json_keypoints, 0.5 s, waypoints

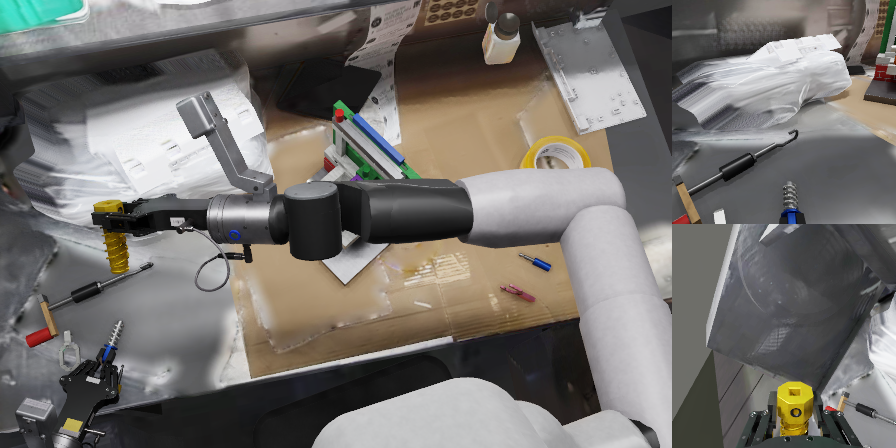R 446 227 319, 41 87 -27, 43 -45 -78, 32. L 350 360 17, 78 -52 -35, -55 -83 -1, 8. Camera 108 61 1099, 29 -10 -95, -34 -94 0
{"right": {"points": [396.5, 123.0, 351.6, 434.9, 239.0, 339.2, 457.5, 215.5, 298.7]}, "left": {"points": [255.8, 422.1, 58.5, 341.8, 348.3, 16.5, 357.3, 371.6, 16.8]}}

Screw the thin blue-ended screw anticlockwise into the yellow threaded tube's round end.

{"right": {"points": [396.4, 123.0, 351.5, 441.7, 231.8, 326.7, 450.4, 222.7, 311.2]}, "left": {"points": [217.2, 369.5, 137.8, 312.2, 299.4, 161.6, 323.0, 316.0, 158.9]}}
